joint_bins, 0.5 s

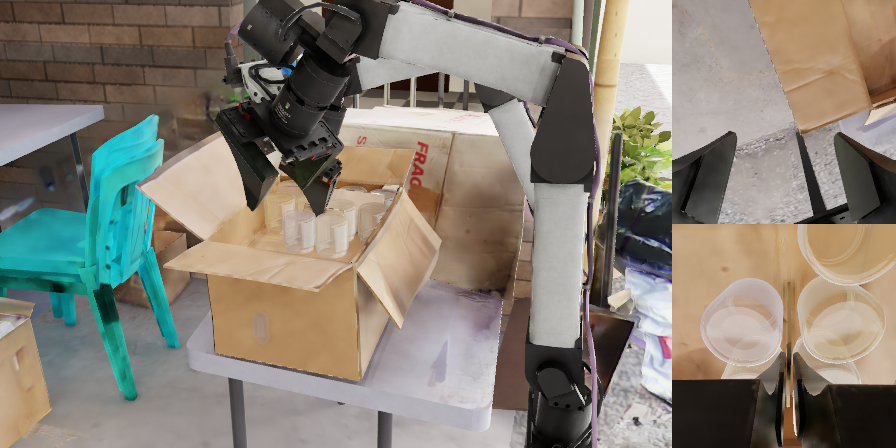R joints 8 117 104 -58 3 10, 433 -174 204, 32 -2 -95, -5 -100 0, 6. L joints -2 94 108 -67 14 18, 376 183 377, 57 -27 -78, -42 -91 1, 86. Camera 72 996 693, 25 -89 -39, -96 -27 -1

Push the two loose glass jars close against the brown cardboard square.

133 110 132 125 127 108 39 128 128 128 128 128 128 254
